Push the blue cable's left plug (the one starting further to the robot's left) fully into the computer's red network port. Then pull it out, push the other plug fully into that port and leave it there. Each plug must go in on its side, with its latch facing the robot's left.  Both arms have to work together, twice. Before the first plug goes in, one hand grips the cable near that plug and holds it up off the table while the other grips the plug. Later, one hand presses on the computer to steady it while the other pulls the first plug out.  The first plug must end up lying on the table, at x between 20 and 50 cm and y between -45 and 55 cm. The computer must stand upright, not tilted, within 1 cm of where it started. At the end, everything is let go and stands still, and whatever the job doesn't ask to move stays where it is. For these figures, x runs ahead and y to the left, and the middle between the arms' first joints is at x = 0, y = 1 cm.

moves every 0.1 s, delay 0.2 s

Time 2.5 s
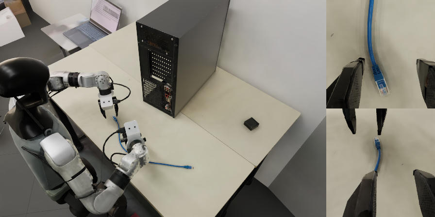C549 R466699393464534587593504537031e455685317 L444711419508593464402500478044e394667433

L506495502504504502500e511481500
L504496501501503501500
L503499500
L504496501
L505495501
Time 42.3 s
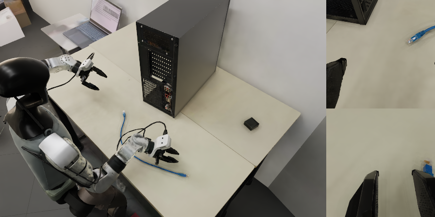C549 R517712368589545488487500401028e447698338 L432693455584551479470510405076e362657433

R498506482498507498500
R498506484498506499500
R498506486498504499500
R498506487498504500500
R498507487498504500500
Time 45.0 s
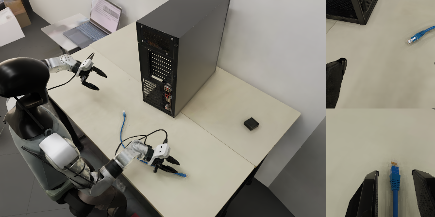C549 R516715359589540476474500403028e443699336 L432693455584551479470510405076e362657433

R504507496506501499500
R504506497505501499500
R504506496505501499500
R504507497505500499500
R504506497505500499500
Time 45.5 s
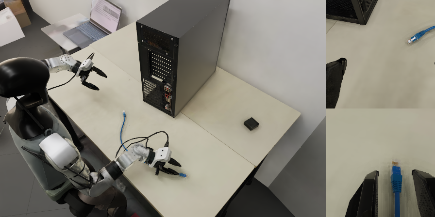C549 R518717358589540479474507404028e443699336 L432693455584551479470510405076e362657433

R503507497505500499500
R503507497505501499500
R503507497505501499500
R503507498505501499495
R504507498505500499495
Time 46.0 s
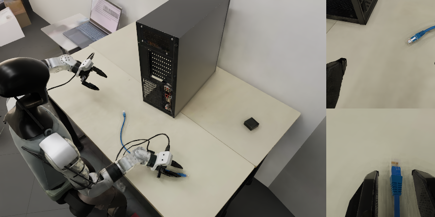C549 R520720357590539481474513404028e442699336 L432693455584551479470510405076e362657433

R503508499504500500500
R503507499
R501507500
R501506502
R501505502
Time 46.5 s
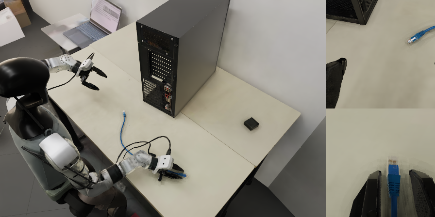C549 R521723356590539482474517405024e442699336 L432693455584551479470510405076e362657433

R502504502
R501506502
R500507501
R499507501
R498508501
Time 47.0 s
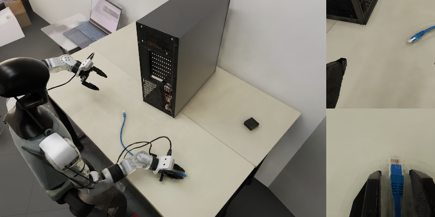C549 R522723357591537483474519405024e442699337 L432693455584551479470510405076e362657433

R500500500500500500500
hold
hold
hold
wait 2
R499501500
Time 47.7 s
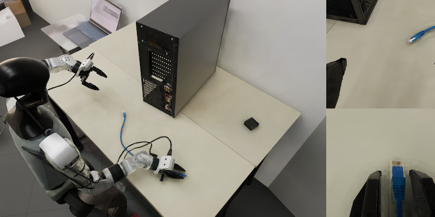C549 R522723357591537483474519405024e442699337 L432693455584551479470510405076e362657433

R498501500
R498501501
R498501501
R499501501500500500476
R499501501500500500477
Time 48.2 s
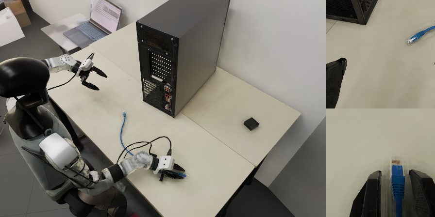C549 R522723357591537483474519405024e442699337 L432693455584551479470510405076e362657433

R499500501500500500489
R499500501500500500490
R499500501500500500490
R500500501500500500490
R500498502499499500490
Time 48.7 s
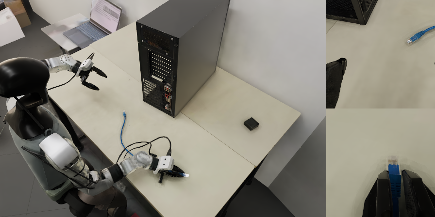C549 R522724357591537483474519405011e442699337 L432693455584551479470510405076e362657433

R499496503498499499490
R499490505496498498490
R499485507493497497490
R498481511490495496490
R497479513487494494490
R496480516484492493490
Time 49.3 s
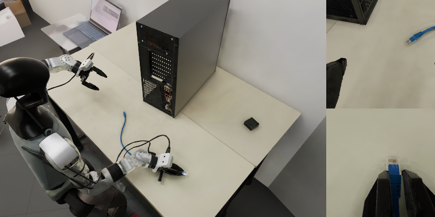C549 R521720359592535482477513404011e442699337 L432693455584551479470510405076e362657433

R496481517482492493490
R496483518481492493490
R496483518481491493490
R496483519482491492490
R495483520482491492490
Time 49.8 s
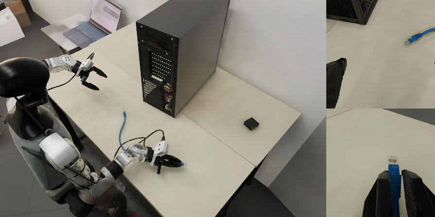C549 R519713365596522486489489401011e444699336 L432693455584551479470510405076e362657433

R496485518484493493490
R497486515486494493490
R498489511490495495490
R499491508493496496490
R500493505497498498490
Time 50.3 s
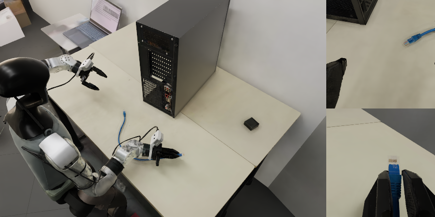C549 R517709371599512493497467406010e446698336 L432693455584551479470510405076e362657433

R501494503
R502495502
R502495501
R502496501
R502496501
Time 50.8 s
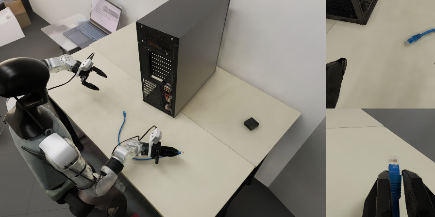C549 R516708372599511495499464407010e447697335 L432693455584551479470510405076e362657433

R502496501
R502496501
R502496501
R502496501
R502497500
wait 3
R500499501500500499490e500500501
R500499506498498498490e500500503
R500499512494495497490e500500505
R498500521491492497490e500501508
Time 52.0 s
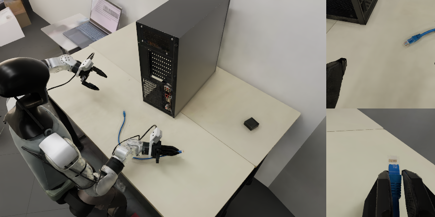C549 R517707373599509495498464407010e447697336 L432693455584551479470510405076e362657433

R497500527487489496490e500501511
R495501533484487496490e500500513
R494501537481485494490e500500515
R492501541478484494490e500499517
R490501544476484493490e500499518
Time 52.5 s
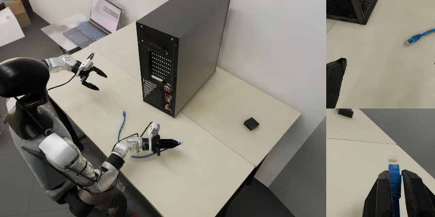C549 R516705384599502510510448415010e447697341 L432693455584551479470510405076e362657433

R488501545474484492490e500498520
R486501545473484491490e499498520
R484500543472485490490e498497520
R483498542472487489490e498496520
R483497539472488488490e498495520
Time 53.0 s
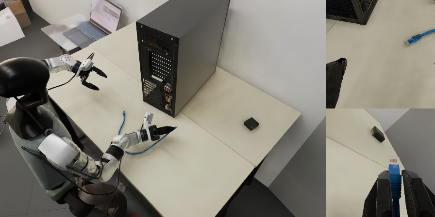C549 R512705403594499534520421443010e447696349 L432693455584551479470510405076e362657433

R483495536473490487490e498495520
R484492533475491487490e497495519
R484489530477493486490e497494518
R485487526479495486490e497494517
R486486523481497486490e497494516
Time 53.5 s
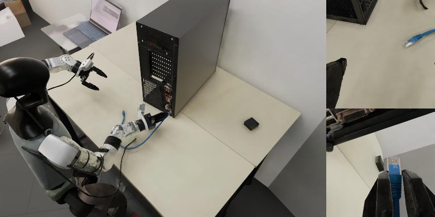C549 R506701418588498548510403478010e447694357 L432693455584551479470510405076e362657433

R487485519484498486490e497494514
R487485516487498488490e497495512
R488486514490498490490e497496509
R491488511493499492490e498496508
R493491508495499494490e498497506
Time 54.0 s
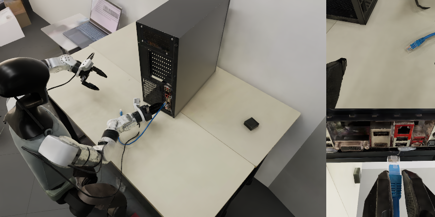C549 R501696426585494552493400501010e446692362 L432693455584551479470510405076e362657433

R495495505497500497490e499498504
R496497504
R496498504
R496498504
R496498503
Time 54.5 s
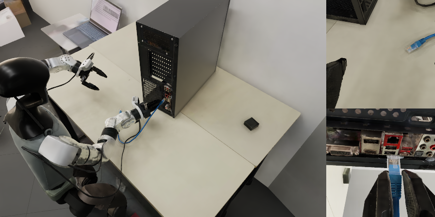C549 R500694427585493552488401505010e446691364 L432693455584551479470510405076e362657433

R497498503
R497498504
R496498504
R497498503
R497498503
R497498503
R497498503
R497498503
R497498503
R497498503
R498498502
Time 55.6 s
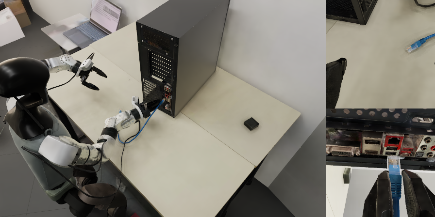C549 R500694427585493553488401506010e446691364 L432693455584551479470510405076e362657433

R499498501
R499498501
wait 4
R500499502
R501499502
R503500503499501501491
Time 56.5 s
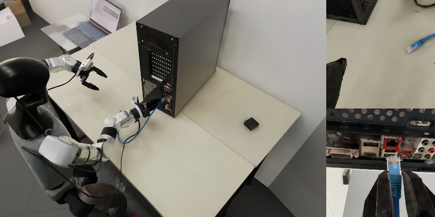C549 R500693428585492553488401505010e446691364 L432693455584551479470510405076e362657433

R504502504
R505503503499502502491
R505505502499502503491
R504504501
R503504501
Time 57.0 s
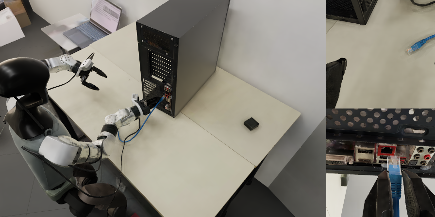C549 R500692430585493552488401506010e446690367 L432693455584551479470510405076e362657433

R503504500
R502503499
R501502499
R501502499
R501502499
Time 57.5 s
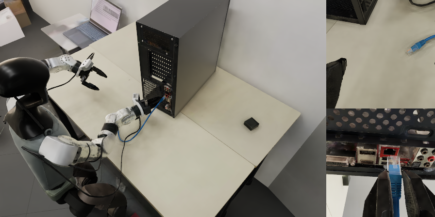C549 R501693430585494552490401506010e446689368 L432693455584551479470510405076e362657433

R501502499
R501502500
R500502500
R501502499
R501503499
R501502499
R501502499
R501502499
R501502499
R501502499
R501502499
R501502499
R500502500
R500502500
R501502499
R501502499
R500502499
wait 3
R501502499
hold
R502501500
R503501501
R503502502
R503500502
R502500502
R501499502
R501499502
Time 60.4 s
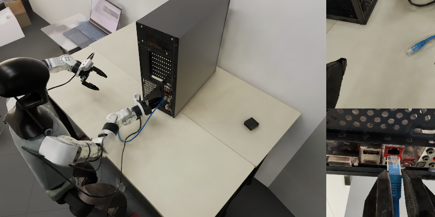C549 R502694430586495551490401506010e446688368 L432693455584551479470510405076e362657433

R500499502
hold
hold
hold
hold
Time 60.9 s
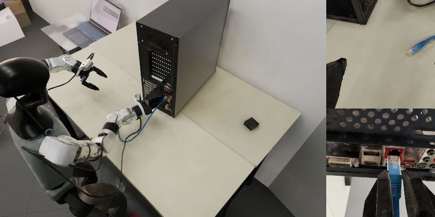C549 R502694431586495551490401506010e446688368 L432693455584551479470510405076e362657433

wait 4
R500499501
R501499502
R501500502
R502501502
R502501502
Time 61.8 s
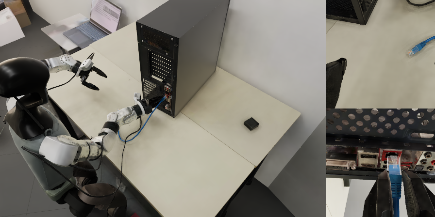C549 R502693431586494552490401506010e446687369 L432693455584551479470510405076e362657433

R503500503
R502500503
R503501503
R503500503
R503500504
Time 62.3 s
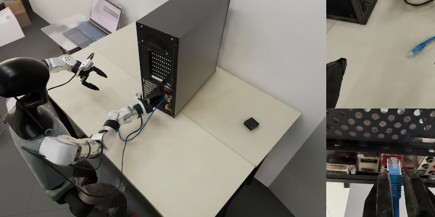C549 R503693433586495551490401506010e446686371 L432693455584551479470510405076e362657433

R503500504
R503500504
R502500504
hold
hold
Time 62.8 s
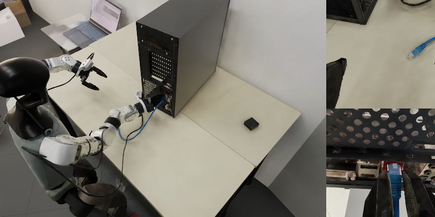C549 R504693434586495551490401506010e446684373 L432693455584551479470510405076e362657433

hold
hold
R501500501500499500505
R500500500
R500500500500499500509
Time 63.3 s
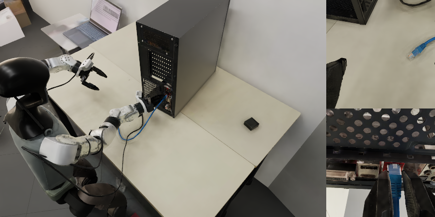C549 R504693434586494551490401506010e446683374 L432693455584551479470510405076e362657433

hold
R500500500499500500518
R500500500499500499518
R500500500499500499511
hold
